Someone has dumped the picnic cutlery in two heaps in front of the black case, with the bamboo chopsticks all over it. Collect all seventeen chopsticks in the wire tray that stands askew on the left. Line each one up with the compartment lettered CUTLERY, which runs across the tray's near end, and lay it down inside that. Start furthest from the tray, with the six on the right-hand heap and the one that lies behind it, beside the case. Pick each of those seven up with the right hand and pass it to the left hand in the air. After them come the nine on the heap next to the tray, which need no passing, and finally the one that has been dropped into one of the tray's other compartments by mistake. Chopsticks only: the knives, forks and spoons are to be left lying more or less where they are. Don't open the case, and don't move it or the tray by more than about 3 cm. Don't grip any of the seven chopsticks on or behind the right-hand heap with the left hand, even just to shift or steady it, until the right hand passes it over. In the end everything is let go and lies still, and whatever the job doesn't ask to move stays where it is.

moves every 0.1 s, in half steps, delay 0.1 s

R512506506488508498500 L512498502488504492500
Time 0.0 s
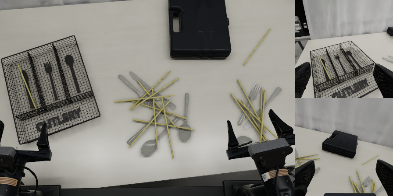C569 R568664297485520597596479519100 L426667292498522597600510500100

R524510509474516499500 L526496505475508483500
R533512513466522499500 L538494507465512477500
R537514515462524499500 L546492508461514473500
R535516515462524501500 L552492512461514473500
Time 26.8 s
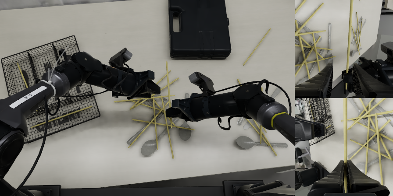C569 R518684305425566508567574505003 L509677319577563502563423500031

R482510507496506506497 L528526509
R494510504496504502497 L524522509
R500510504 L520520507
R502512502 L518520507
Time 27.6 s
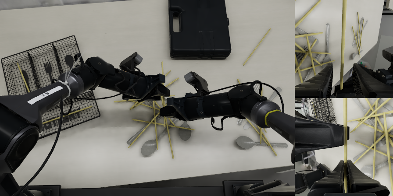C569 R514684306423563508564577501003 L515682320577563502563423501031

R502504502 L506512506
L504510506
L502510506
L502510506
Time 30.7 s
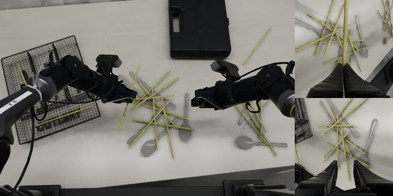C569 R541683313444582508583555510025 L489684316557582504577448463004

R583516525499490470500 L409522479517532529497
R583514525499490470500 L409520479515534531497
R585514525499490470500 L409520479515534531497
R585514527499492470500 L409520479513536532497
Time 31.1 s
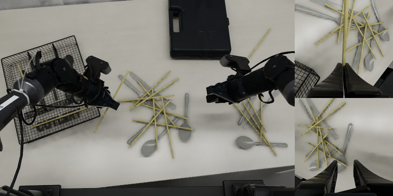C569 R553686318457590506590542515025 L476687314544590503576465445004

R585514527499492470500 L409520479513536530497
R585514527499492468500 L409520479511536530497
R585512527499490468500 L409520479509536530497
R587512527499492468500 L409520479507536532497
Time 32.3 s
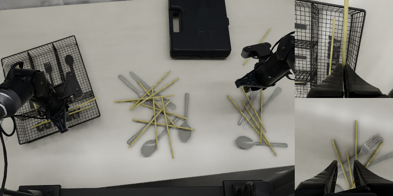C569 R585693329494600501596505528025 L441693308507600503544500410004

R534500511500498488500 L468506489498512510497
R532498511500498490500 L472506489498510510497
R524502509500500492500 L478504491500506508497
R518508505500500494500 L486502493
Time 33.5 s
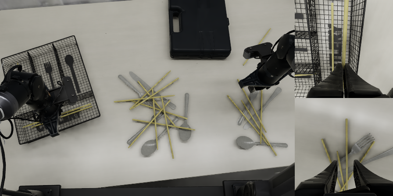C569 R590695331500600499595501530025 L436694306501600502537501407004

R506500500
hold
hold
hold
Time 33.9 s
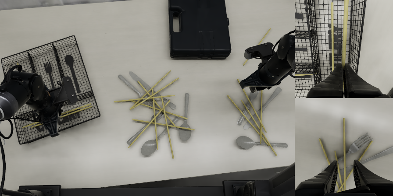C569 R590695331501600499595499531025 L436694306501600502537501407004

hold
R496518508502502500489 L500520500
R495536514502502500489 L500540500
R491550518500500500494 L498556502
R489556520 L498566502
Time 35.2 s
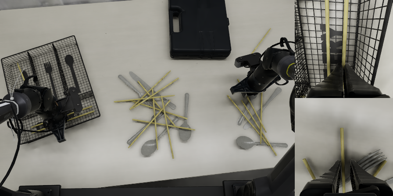C569 R590714334501600499596499529014 L435712306500600503537502407004

R494504502 L500508498
R494502500 L500508498
R494502500 L500508498
R496500500 L500506498
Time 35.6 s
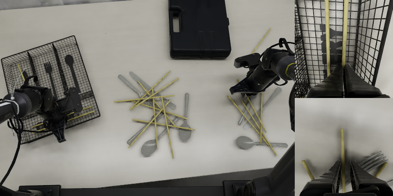C569 R590715334501600499596499529014 L435713306500600503537502407004

R498500500500500500485 L500504500498500500514
R498500500500500500485 L502502500498500500511
L502502500500500500507
hold
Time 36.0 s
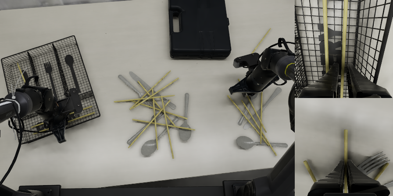C569 R589715334501600499595499530003 L435714306500600502537501407014

hold
hold
R500488500 L502468500
R500476500 L500438500
R500478500 L500444502
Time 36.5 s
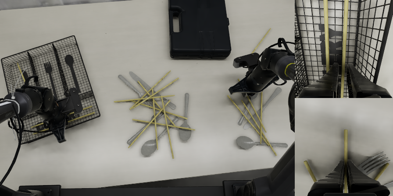C569 R589715334501600499595499530003 L435712306500600502537502407014

R500442502 L500438502
R500408502 L500432502
R500380502 L500418502
R500372502 L500414500
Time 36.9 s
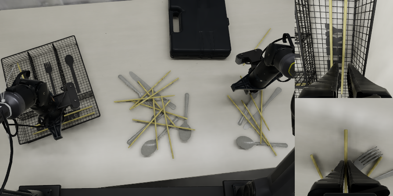C569 R589707335501600500595499530003 L435702306500600502537502407014

R500412498 L500440498
R500452496 L500466498
R500480496 L498484500
R500486498 L498488502
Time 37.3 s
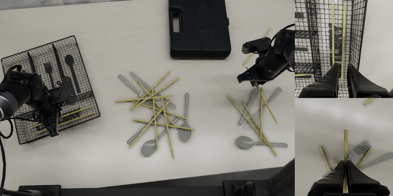C569 R589695335501600500595499530003 L435695306501600502537502407014

R500486500 L500488502
R502486500 L500488502
R502488500 L500490502
R500492500 L500494502
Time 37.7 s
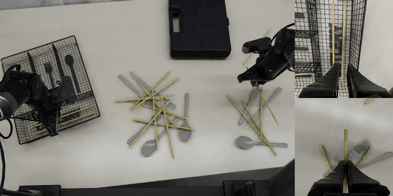C569 R589694335501600499595499530003 L435694306501600502537502407014

R500496502
hold
hold
hold
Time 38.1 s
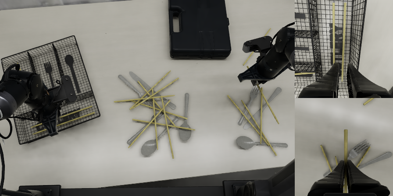C569 R589693335501600500595499530003 L435693306501600502537502407014

hold
R472496493500504510497 L522486501500488490518
R446492488501506520497 L546474500499474480518
R423488483501510526497 L566464500497464472509
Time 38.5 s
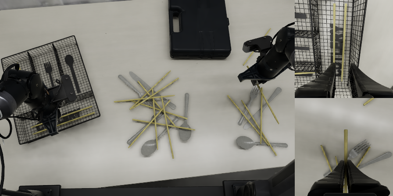C569 R588693335500600500596500529003 L436692307502600503540502408027

R409488477499510532497 L578462499495462468500
R407490477499512534497 L582462497493462468500
R407490477499512534497 L584464497493462468500
R407490479497512532497 L586466497491462468500
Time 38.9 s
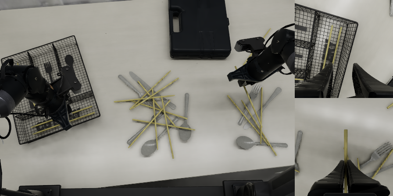C569 R575690332485599502596514525003 L447686307517599503557493418031

R407488479497512532497 L586468499489462466500
R409490479497512532497 L586470499487462466500
R409490479497512534497 L588472499487462466500
R409490481497512534497 L590476499485464469500
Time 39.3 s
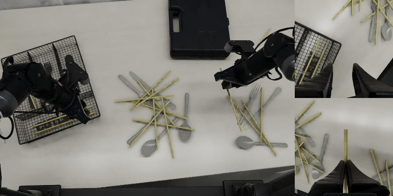C569 R562688329470595502594529519003 L460681307532595503571478433031

R409490483499512534497 L590478503485464469500
R409490485499512532497 L590482505483464469500
R409492487499512532497 L588486509483464467500
R412492489499512532497 L590492509481464467500
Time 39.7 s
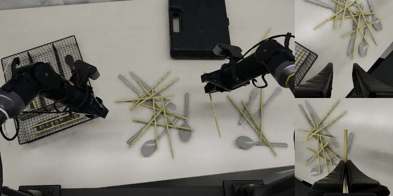C569 R547687325454589501588546513003 L473677305547588501577460450031

R412494489499510532497 L590494509479464469500
R414494489499510532497 L588498507475464469500
R414494489497510532497 L588502505475466469500
R414496489497512532497 L586504505473468469500
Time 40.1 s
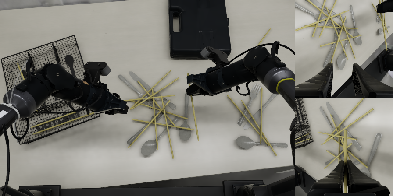C569 R533686322440580502580560509003 L487675306561579502576442469031

R413496487495512532497 L586506505471468471500
R413500487495510530497 L584508503469470471500
R418502489493510530497 L582508503469470471500
R444506494495508520497 L556510504479478481500
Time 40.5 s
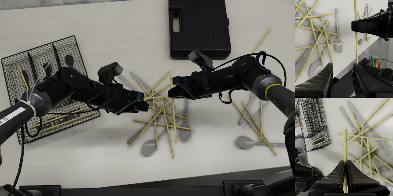C569 R519684320428569504569572505003 L501674307573568502568427491031

R472508501496508510497 L544524504488486490500
R492510504498506504497 L536536503494494498500
R500510504 L534542503
R500512502 L530536505
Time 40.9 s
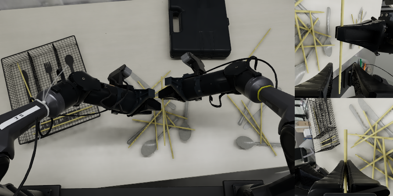C569 R513683319423564505564577503003 L509676307577563502563422501031

R502512502 L526528507
R502510502 L524522507
R500506502 L520520507
L518518507
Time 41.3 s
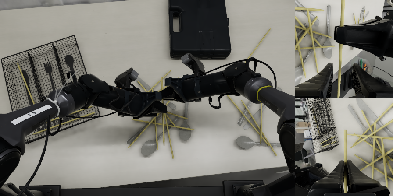C569 R513685319423564505564577501003 L513680306577563502563423502031

L516520507
L516520505
L514518505
L510514506
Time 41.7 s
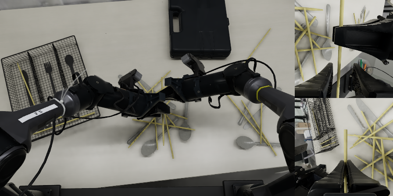C569 R513685319423564505564577501003 L515682307577563502563423502031

L506510506
L504508506
L504508504
L502508504
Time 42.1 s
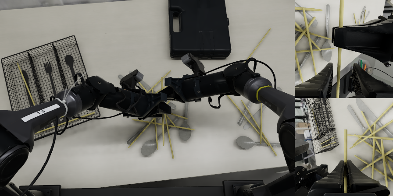C569 R513685319423564505564577501003 L516683307577563502563423502031

L502506502
hold
hold
hold
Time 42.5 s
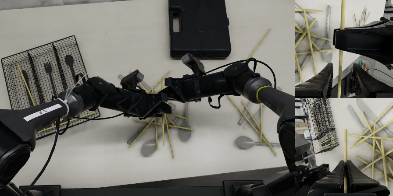C569 R513685319423564505564577501003 L516684307577564503564423502031

hold
L496504500502502500485
L494506500504504500485
L494506500504502500476
L494506498502502500483
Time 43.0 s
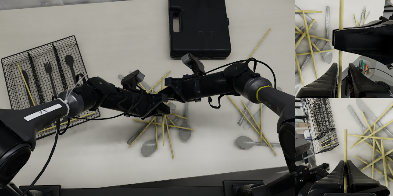C569 R513685319423564505564577501003 L516684307577564503564423499011

L496500496500500500495
L496498496
L498498496
L496498498
R502498498500500500523 L496498498
R504496500500500500523 L498498498
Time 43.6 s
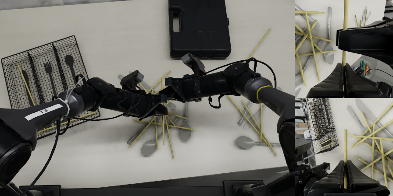C569 R514685319423564506564577501007 L516685308577564503564423499003

R528484497498500496515 L472488497504506504497
R550472496498500492500 L448480498508508510497
R572470497497502484500 L426484499515516517497
R582476499497502478500 L414496501519518525497
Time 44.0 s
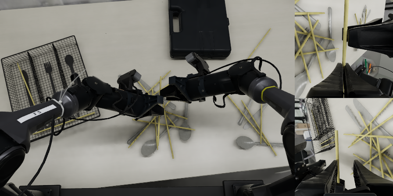C569 R518683319425565505565576499025 L512683307575566503566425493004

R586490501497502474500 L412508501521522529497
R586496501495502474500 L412516499521526529497
R586504501495502474500 L410520499519526529497
R586506503495502474500 L410522499519528529497
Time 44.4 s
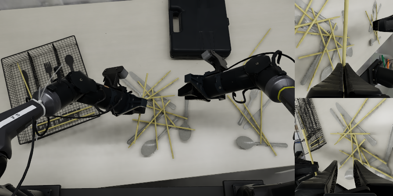C569 R531682319434575504575566495025 L498683308566575504574437476004

R588508503497502474500 L410520499521530531497
R588506505497504474500 L410520499519532531497
R588506505497504472500 L410520499517532531497
R588506505497504472500 L410520499517532531497
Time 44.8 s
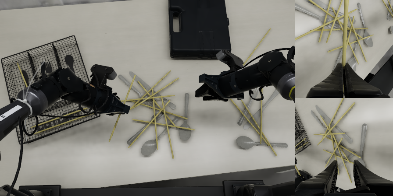C569 R545685320445583503583556492025 L485685309554584504577453457004

R590508505497504472500 L408520499515532531497
R590508503497504472500 L408520499515534531497
R590508503497506472500 L408520501513534530497
R590510503497506472500 L408518501511534530497
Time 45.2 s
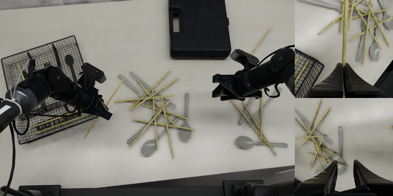C569 R558687320457590503590543489025 L471688309540591504574470439004

R590510505497506472500 L408518501509534530497
R592510505497506472500 L408518499509534532497
R592512507495506472500 L408518499507534532497
R592512507495506472500 L408516499507536532497
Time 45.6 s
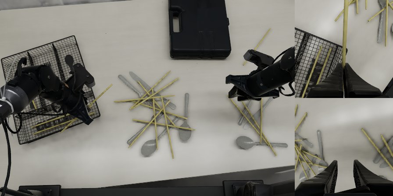C569 R571689321470595502594530486025 L457690310527596503564485424004

R594512506497506472500 L408516501505536532497
R594512506497508472500 L408516501503536532497
R592512507499508470500 L410516501501534530497
R586510509499508472500 L416516499499532528497
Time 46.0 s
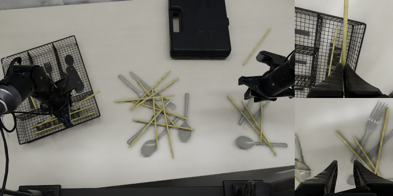C569 R584691320482598499597517483025 L443692311512599504549498413004

R570506509501506478500 L434514496499524522497
R560502512501504482500 L458512496497514514497
R554502510503504484500 L478510497496504508497
R550502510503504484500 L488508498
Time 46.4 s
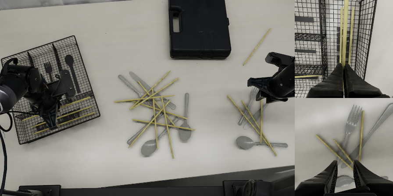C569 R593693320492600498598507481025 L435693311502600504537503407004

R544502510503504486500 L490508498
R538500511502504488500 L492508498
R534498511502504488500 L492508498
R528502509504504490500 L492506498
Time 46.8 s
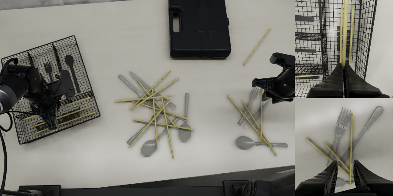C569 R598694321497600497598502480025 L434694311502600504536503407004

R522508507504502492500 L494504498
R518514507504502494500
R514512503
R512506502
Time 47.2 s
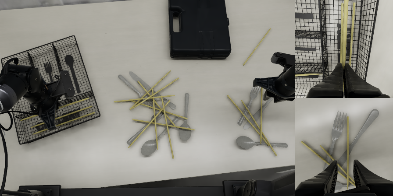C569 R600695322499600498598500479025 L433694311500600503536502407004

R512502502
R512500502
R512500502
R512500502
R510500502
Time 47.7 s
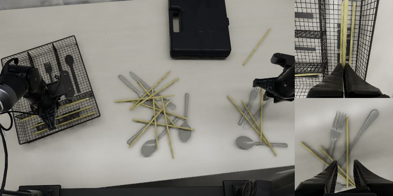C569 R600695322500600499598500479025 L433694310500600503537502407004

R508500502
hold
hold
hold
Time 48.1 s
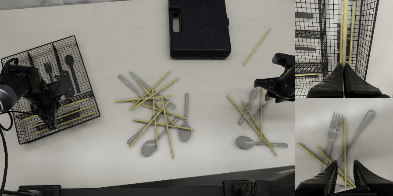C569 R601696322501600499598499479025 L433694310500600503537502407004

hold
R502518510500500500489 L500520500
R503536522500500500489 L502540500
R505548528500500500495 L502554502
R505552534 L502558508
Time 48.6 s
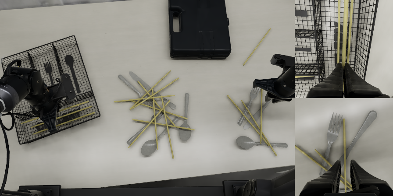C569 R602700323501600498598499478015 L433698309500600500537500407004

R503552530 L502558508
R503554524 L502560508
R501552516 L504552508
R498550510 L504544510
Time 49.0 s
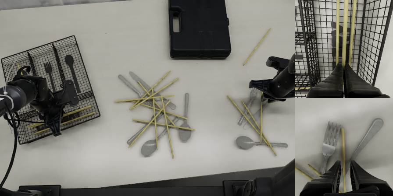C569 R603709326501600498597499477015 L433708309500600500537500407004

R496540504 L504528510
R496530500 L504518508
R496516500 L504508506
R496508500 L504504506
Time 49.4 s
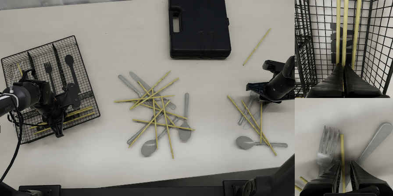C569 R603715327501600499597499477015 L433713309500600501537501407004

R494504500 L504502506
R494504500 L504500506
R496504500 L504500506
R496504500 L504500506
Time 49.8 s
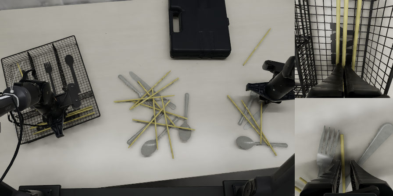C569 R603715327501600499597499477015 L433713309500600501537501407004

R494504500500498500485 L502500504502500498514
R494504500500496500485 L502500502502500498511
R494504498 L502500502500502500507
R494504498
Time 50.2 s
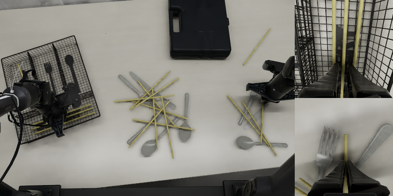C569 R603715327501600499597498477003 L433713310500600502537501407014

R494504498
R494504498
R494492498 L498470500
R494480498 L500440500
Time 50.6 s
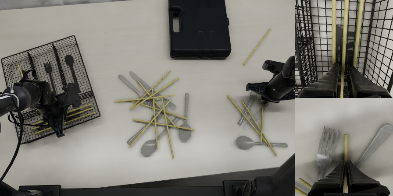C569 R603715327501600499597498478003 L433713310501600502537501407014

R494482498 L500444502
R498442498 L500436504
R500404498 L498430502
R500374500 L498418502
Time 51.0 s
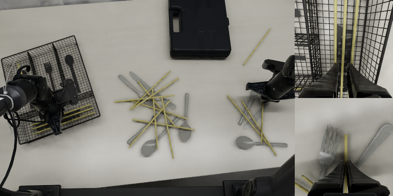C569 R603712327501600499598498478003 L433705310501600501537501407014

R500364502 L498412502
R498404498 L498438500
R498446496 L498464500
R498476496 L498484498
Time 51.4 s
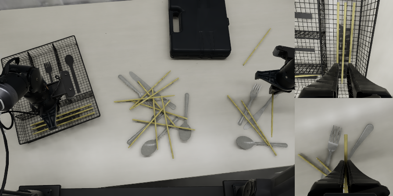C569 R603696328502600499598498478003 L434695310501600502537501407014

R498484498 L498488500
R498484500 L498488502
R500484500 L498488502
R500486500 L498490502
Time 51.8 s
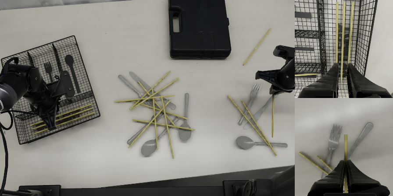C569 R603695328501600499598498478003 L434694310501600501537501407014

R500490500 L498494502
R498494500
hold
hold
